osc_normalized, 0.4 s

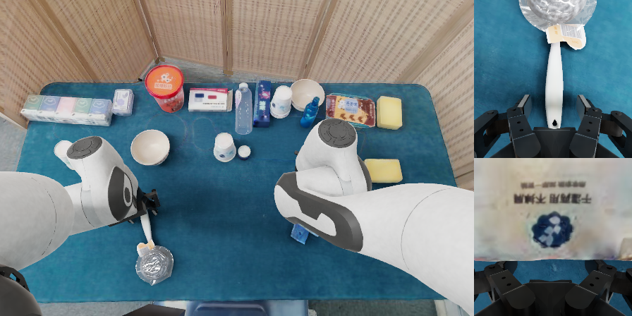R 497 -141 59, 0 -1 -100, -93 38 0, 85. L 348 304 24, -23 -12 -97, -47 88 0, 58. Camera 243 21 854, 36 4 -93, 13 -99 1

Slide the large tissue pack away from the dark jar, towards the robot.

[-0.002, -0.001, 0.005, 0.000, 0.000, 0.000, -1.00, 0.000, 0.000, 0.000, 0.000, 0.000, 0.000, -0.36]
